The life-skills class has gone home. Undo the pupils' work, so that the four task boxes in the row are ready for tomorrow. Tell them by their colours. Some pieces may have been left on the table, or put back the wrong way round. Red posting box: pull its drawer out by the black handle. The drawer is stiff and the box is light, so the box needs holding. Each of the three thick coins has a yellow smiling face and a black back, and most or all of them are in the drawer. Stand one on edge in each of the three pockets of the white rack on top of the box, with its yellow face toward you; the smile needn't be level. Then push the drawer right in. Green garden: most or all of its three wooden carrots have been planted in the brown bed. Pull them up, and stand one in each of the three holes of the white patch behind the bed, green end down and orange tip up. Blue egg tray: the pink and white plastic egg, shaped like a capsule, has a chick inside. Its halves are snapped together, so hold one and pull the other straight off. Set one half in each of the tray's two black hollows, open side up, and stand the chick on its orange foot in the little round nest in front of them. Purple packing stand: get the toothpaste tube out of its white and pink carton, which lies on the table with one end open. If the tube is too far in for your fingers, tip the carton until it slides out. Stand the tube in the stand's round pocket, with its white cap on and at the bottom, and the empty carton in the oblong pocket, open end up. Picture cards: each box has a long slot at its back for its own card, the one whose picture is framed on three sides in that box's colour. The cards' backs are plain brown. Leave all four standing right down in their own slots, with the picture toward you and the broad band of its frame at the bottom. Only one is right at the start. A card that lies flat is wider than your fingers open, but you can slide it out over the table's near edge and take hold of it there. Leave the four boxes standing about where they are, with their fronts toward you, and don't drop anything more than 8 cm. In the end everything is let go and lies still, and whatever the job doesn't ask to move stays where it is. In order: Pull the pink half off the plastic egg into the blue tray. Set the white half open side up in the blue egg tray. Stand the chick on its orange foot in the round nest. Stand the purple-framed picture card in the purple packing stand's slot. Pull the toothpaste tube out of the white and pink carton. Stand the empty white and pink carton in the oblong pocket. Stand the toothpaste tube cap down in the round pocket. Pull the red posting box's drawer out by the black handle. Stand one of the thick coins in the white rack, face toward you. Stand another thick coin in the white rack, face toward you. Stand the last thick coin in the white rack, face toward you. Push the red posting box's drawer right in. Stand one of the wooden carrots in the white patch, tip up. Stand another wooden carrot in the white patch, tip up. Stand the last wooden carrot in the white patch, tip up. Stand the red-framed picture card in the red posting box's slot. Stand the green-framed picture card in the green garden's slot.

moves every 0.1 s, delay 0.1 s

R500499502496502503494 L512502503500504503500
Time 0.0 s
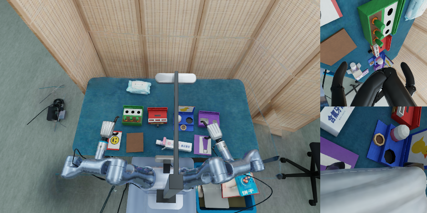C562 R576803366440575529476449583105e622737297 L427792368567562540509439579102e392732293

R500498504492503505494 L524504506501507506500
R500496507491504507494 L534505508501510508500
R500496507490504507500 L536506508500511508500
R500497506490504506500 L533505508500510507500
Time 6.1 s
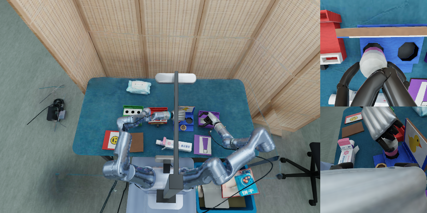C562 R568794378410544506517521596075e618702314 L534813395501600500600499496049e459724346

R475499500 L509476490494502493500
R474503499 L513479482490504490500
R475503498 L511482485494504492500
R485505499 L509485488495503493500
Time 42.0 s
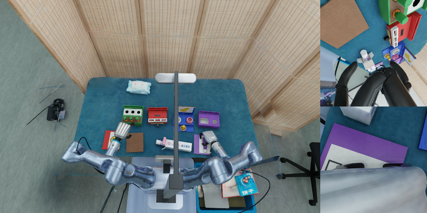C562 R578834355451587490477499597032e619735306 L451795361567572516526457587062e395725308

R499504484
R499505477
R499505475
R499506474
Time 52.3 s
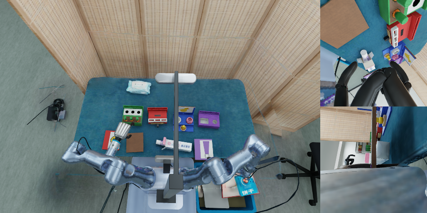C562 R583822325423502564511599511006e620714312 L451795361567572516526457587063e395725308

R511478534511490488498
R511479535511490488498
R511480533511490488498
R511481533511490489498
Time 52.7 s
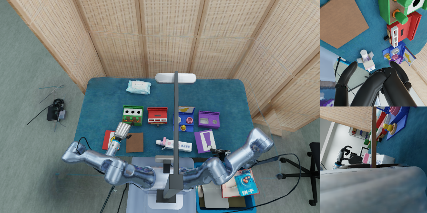C562 R587814336415507552524593527006e618703315 L451795361567572516526457587063e395725308

R507488521507495494498
R506488522507494493498
R508485527509490489498
R506487523508494493498
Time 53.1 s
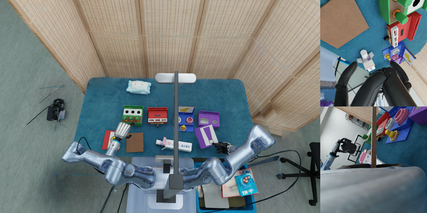C562 R590809345410513542531586540006e616697315 L451795361567572516526457587063e395725308

R506489521507495494498
R508488526509491490498
R510483536512490488498
R510484535512490488498
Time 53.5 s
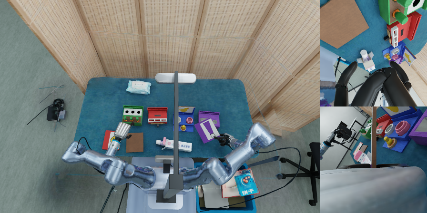C562 R593804355408520533536576555006e614692316 L451795361567572516526457587063e395725308

R511486534511490488498
R510487534511490489498
R510487534512489489498
R510488534512489488498
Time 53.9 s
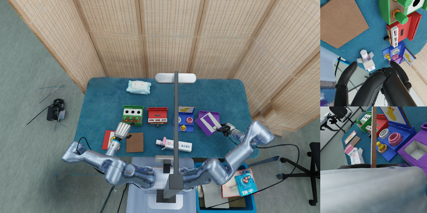C562 R598800368408533522538559571006e612690318 L451795361567572516526457587063e395725308

R509489534511489488498
R508490534511489489498
R508491534512489489498
R508493533512489489498
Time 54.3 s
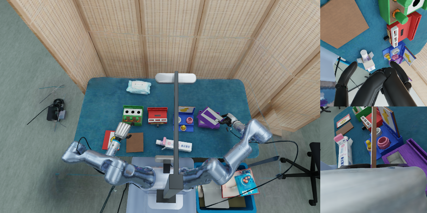C562 R603796383413548512533537587006e610692321 L451795361567572516526457587063e395725308

R508493533512489489498
R508494533511489489498
R508495533511489489498
R507497532511489489498
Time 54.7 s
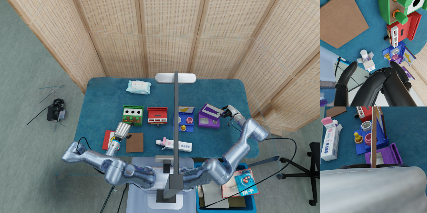C562 R608794396421561507523518596006e610697323 L451795361567572516526457587063e395725308

R504498519507494493498
R504500515506495494498
R505501518506494494498
R504500518506493494498
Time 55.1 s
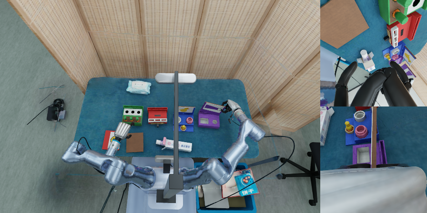C562 R610794404428569506515507599006e610702325 L451795361567572516526457587063e395725308

R502500511504495496498
R501504506503498498498
R501508503
R500508503
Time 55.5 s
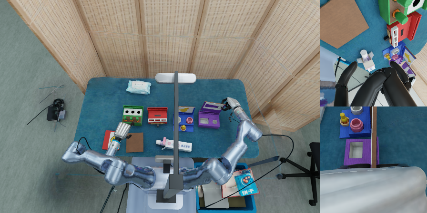C562 R611796407431572506510502599006e609707326 L451795361567572516526457587063e395725308

R500505503501499500498
R500505503
R501506502501499499498
R501506502
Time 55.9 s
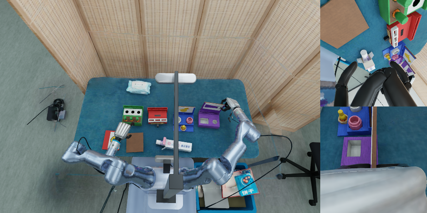C562 R611799408431573506509501600006e609711327 L451795361567572516526457587063e395725308

R500503502
hold
hold
hold
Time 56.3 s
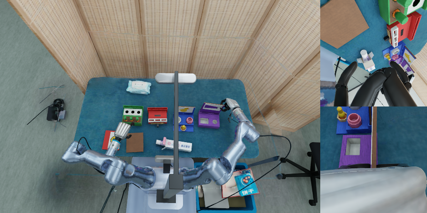C562 R611800408432573506509501600006e609713327 L451795361567572516526457587063e395725308

R500501501501499501498
R500504501501498501498
R500507500
R500507499
R500506499
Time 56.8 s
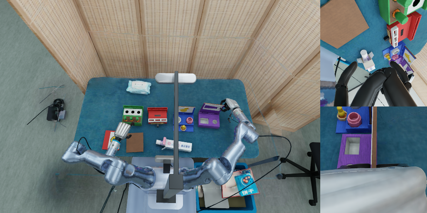C562 R611802408431572505508500600006e609716327 L451795361567572516526457587063e395725308

R501506500
R501504500500499499498
R501503499500499497498
R500502500500500496498
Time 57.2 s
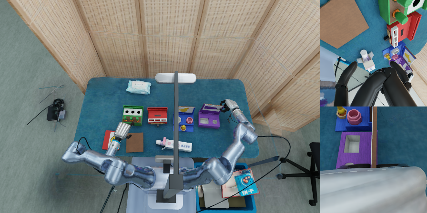C562 R611804408432573505507500600006e609718327 L451795361567572516526457587063e395725308

R497503501499500496498
R498504501
R499505501
R499505500
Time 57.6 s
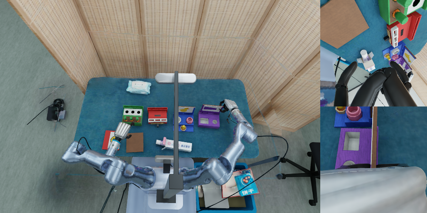C562 R611805408435576504506501600006e609717327 L451795361567572516526457587063e395725308

R500506500
R500507501
R500506500
R500503499
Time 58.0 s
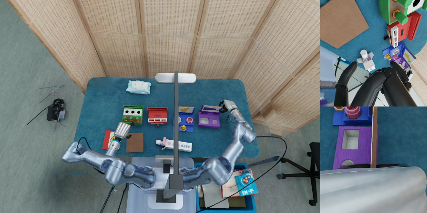C562 R611808408435576504506501600006e608719327 L451795361567572516526457587063e395725308

hold
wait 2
R500499501500501500522
R500500501500501500522
R500499500500500500512
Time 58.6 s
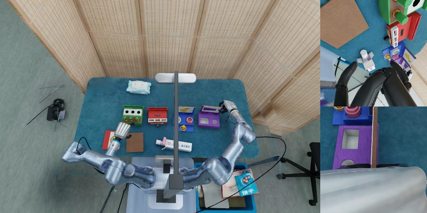C562 R611808408435576504507501600016e608720327 L451795361567572516526457587063e395725308

R500499500500500500505
hold
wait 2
R512495500 L510507498496500498500
R523490499 L520514496492500496500
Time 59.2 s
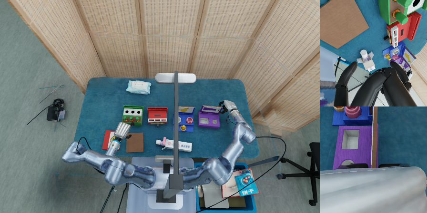C562 R611808408435576504507501600018e609719327 L452795361568572515525458587063e395726308

R527491490501500499509 L528518495490500495496
R522494482500500499509 L529520495490500495500
R519494481500501500506 L529519495490501494500
R506497475500501501513 L528518495490501494500
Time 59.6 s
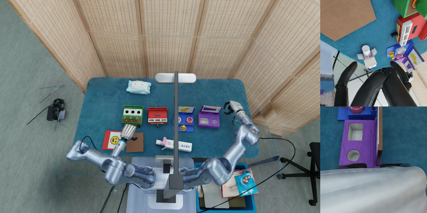C562 R621804403435576505508500600023e612718324 L464804358573568504523470593063e398732312

R494502467500501501512 L528518495490500495500
R488502465500502502507 L529519494490500495500
R493499480501502502500 L518511497494500496500
R489501483501501502510 L517512497494501497496
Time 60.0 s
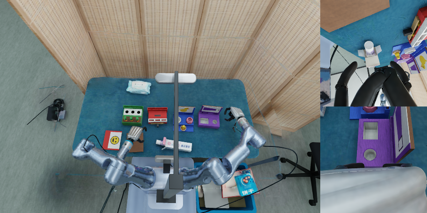C562 R619805392435576505509500600032e616712320 L473810356577564497521480596063e402736315

R481503479501499501510 L522517497491500496500
R476505473500500502506 L529519494489501494500
R486501484 L518511497494500496500
R484501486500500501509 L516512498496500498500
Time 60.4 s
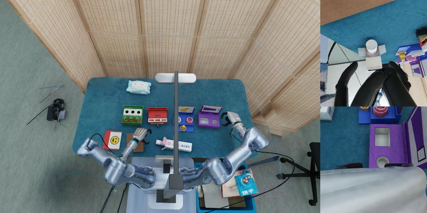C562 R611806383434575505508500600038e617710317 L481816355581558489521490597060e406740318

R478503482501499499509 L520516498495500498500
R471506477501499500506 L524519495493501497500
R483503486 L515512497496500498500
R483503485501501502509 L509509499
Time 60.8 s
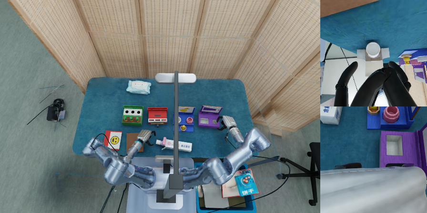C562 R603808376436576505506499600043e618710316 L489822353582554485521496598060e410745319

R479504479503501500509 L509509500499500499500
R472507473502502501506 L510511498
R483504485 L507507499
R484503486501502502509 L503502499
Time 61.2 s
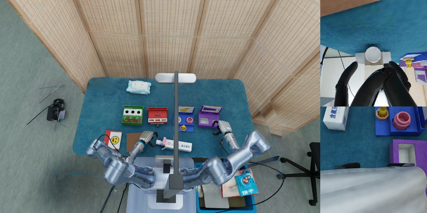C562 R594810368436576508507496600048e620715313 L493827352583553484521497598060e413748319

R479504481502502500509
R471507474501502502506
R483504485501502502500
R483504487500502501510
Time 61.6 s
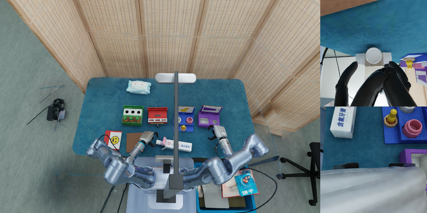C562 R586812360436576511509494599054e620721311 L493827352583553484521497598060e414749319

R476505483500502500510
R467507478499502503506
R481504487
R482503488499501501511
